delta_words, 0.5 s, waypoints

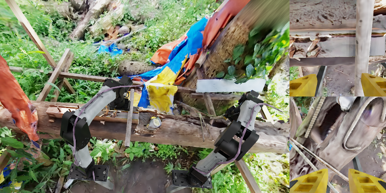R 504 834 399, 7 99 9, 50 4 -87, 25. L -117 811 461, 0 99 12, 100 0 -6, 53. Camera 971, 2 83 56, 100 -2 0

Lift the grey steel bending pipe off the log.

R right 85 down 64 away 9 tipnear 6 cw 28 tipleft 4 close 1 L right 48 down 32 away 9 tipnear 5 ccw 1 close 1
